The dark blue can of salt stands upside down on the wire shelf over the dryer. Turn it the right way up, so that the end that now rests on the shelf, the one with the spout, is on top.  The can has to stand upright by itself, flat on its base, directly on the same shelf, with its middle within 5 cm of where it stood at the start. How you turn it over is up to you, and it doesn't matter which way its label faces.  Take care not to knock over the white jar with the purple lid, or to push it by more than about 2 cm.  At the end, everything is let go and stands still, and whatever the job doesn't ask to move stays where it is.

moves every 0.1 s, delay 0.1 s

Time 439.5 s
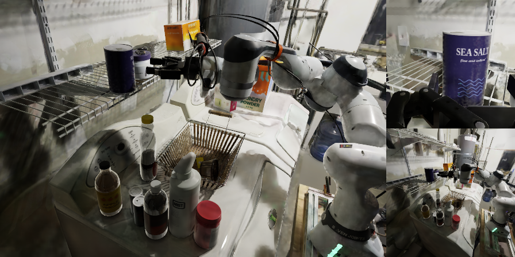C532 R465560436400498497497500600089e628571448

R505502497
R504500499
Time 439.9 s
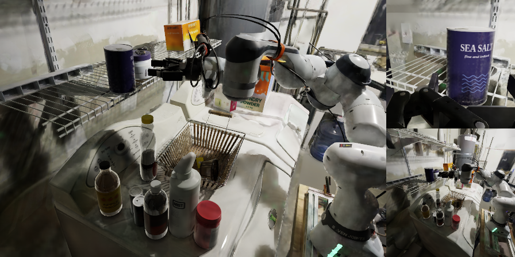C532 R467561435400500496496500600089e630570448

hold
hold
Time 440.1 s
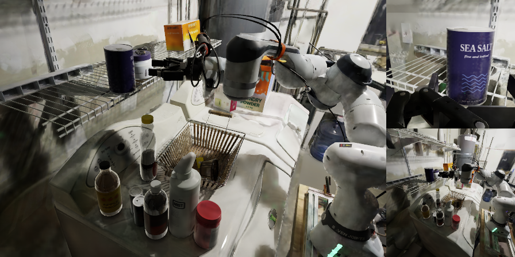C532 R467561435400500496496500600089e630569447

hold
hold
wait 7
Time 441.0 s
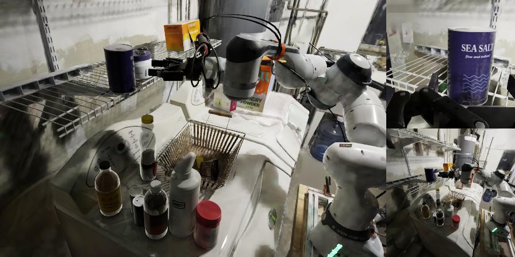C532 R467561434400500496496500600089e630569447

R499500502
R499500502
R499500502e500498499
Re500498499
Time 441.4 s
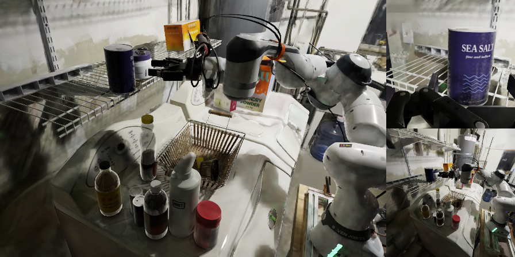C532 R467561435400500496496501600089e630569447

hold
R500502501
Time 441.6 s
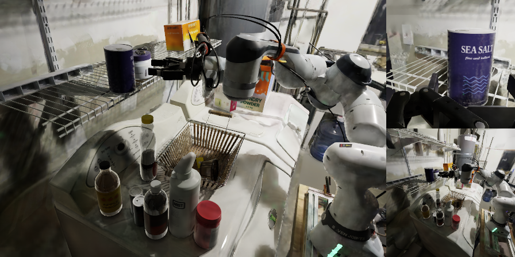C532 R467561435400499496496501600089e630570447

R500502501
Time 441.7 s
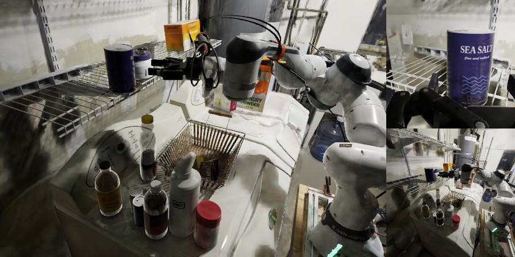C532 R467561435400499496496501600089e630570447

done
